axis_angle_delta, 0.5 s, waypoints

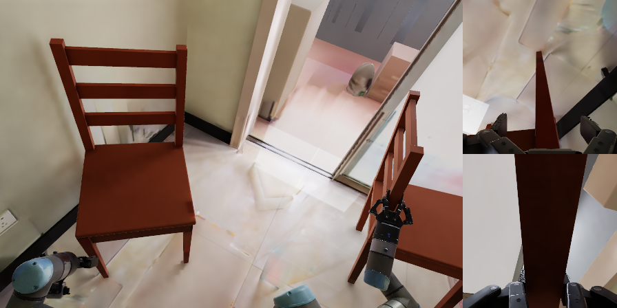R 509 -732 713, 82 -30 49, 46 85 -25, 37. L 379 353 409, 47 -2 -88, 1 100 -2, 87. Camera -10 8 1447, 66 -15 -74, -5 -99 16

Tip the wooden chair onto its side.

right position: 1.0 1.7 -0.6; rotation: -0.79 0.60 0.13 1.9; gripper: 0.0
left gripper: 8.8
